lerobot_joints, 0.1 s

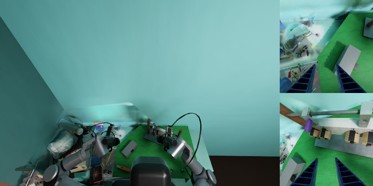R joints -37 -39 13 -131 -41 95 -26, 439 -133 243, 64 25 -73, -9 -92 -39, 37. L joints -40 78 -20 -133 64 79 33, 412 222 261, 56 -14 -81, -12 -99 9, 43. Camera -65 0 1267, 71 3 -71, 2 -100 -2
{"right_j1.pos": -36.7, "right_j2.pos": -39.4, "right_j3.pos": 13.1, "right_j4.pos": -131.4, "right_j5.pos": -40.6, "right_j6.pos": 95.4, "right_j7.pos": -26.2, "right_grip.pos": 36, "left_j1.pos": -39.7, "left_j2.pos": 77.5, "left_j3.pos": -20.4, "left_j4.pos": -133.3, "left_j5.pos": 63.8, "left_j6.pos": 79.0, "left_j7.pos": 33.3, "left_grip.pos": 42}

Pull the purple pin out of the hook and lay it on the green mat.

{"right_j1.pos": -38.0, "right_j2.pos": -37.2, "right_j3.pos": 17.9, "right_j4.pos": -133.5, "right_j5.pos": -31.6, "right_j6.pos": 96.7, "right_j7.pos": -20.4, "right_grip.pos": 35, "left_j1.pos": -49.2, "left_j2.pos": 73.5, "left_j3.pos": -22.7, "left_j4.pos": -131.4, "left_j5.pos": 66.6, "left_j6.pos": 88.6, "left_j7.pos": 26.2, "left_grip.pos": 41}
